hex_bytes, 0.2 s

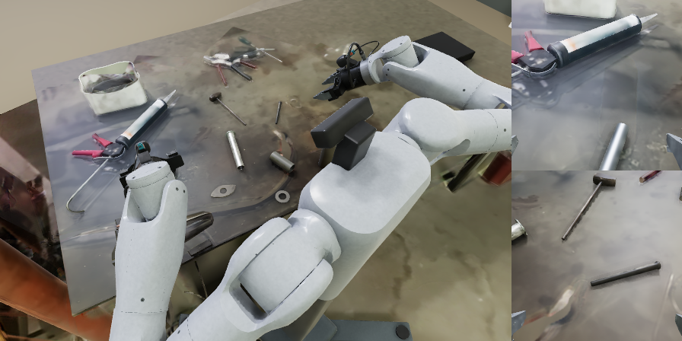R 210 649 819, -69 65 32, 45 5 89, 82. L -260 632 500, -35 58 73, 89 -4 46, 83. Camera 840, 0 80 61, 100 0 0

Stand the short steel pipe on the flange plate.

71864094D7B662890E01B7158A47666167C8972000
